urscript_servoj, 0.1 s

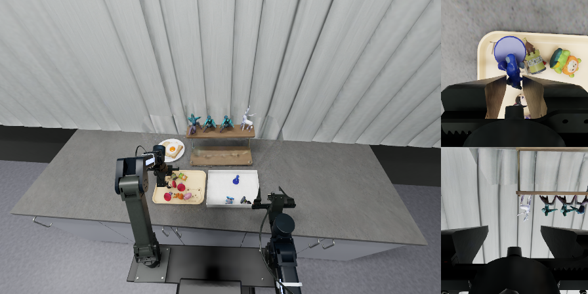R joints 1 4 3 -3 -1 0, 244 -236 276, 100 3 -6, -3 100 -1, 84. L joints 5 120 76 -29 -2 -176, 429 299 84, 23 6 -97, 5 -100 -5, 20. Camera -107 -34 987, 63 2 -77, 2 -100 0
servoj([0.0249, 0.0750, 0.0512, -0.0495, -0.0223, 0.0006]) # right
rq_move(0) # right
servoj([0.0888, 2.0920, 1.3202, -0.5115, -0.0298, -3.0725]) # left
rq_move(195) # left

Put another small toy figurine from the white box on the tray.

servoj([0.1074, 2.1552, 1.3086, -0.4394, -0.0497, -3.1325]) # left
rq_move(255) # left
